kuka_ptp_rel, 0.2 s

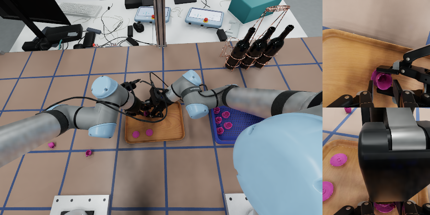R joints 103 -53 105 -141 -44 -94, 498 87 21, -20 71 -68, 96 27 0, 35. L joints -98 -108 -121 -32 75 -26, 492 97 47, 8 -28 -96, 27 -92 29, 34. Camera 225 -13 697, 41 3 -91, -2 -100 -5

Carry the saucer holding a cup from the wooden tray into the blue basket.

R: PTP_REL {A1 0.01, A2 -0.12, A3 -0.09, A4 0.33, A5 0.00, A6 0.01}
R: GRIP(26.4)
L: PTP_REL {A1 0.23, A2 0.51, A3 -0.12, A4 -0.48, A5 0.00, A6 0.33}
L: GRIP(38.6)
